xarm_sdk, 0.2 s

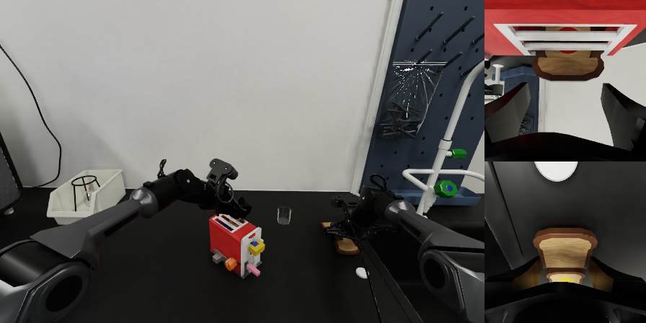R 570 -335 30, 41 2 -91, -6 100 0, 61. L 555 -1 166, 60 -60 -52, 70 71 -1, 76. Camera -1 -16 531, 92 0 -39, 0 -100 0
right.set_servo_cartesian([569.6, -335.5, 29.8, 179.9, 24.4, -176.8])
right.set_gripper_position(609)
left.set_servo_cartesian([555.3, -0.8, 166.0, -179.3, 58.4, 135.9])
left.set_gripper_position(756)

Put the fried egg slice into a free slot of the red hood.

right.set_servo_cartesian([568.3, -335.4, 46.8, 179.9, 25.3, -177.2])
right.set_gripper_position(199)
left.set_servo_cartesian([551.1, -0.7, 210.2, -181.5, 61.5, 133.9])
left.set_gripper_position(850)
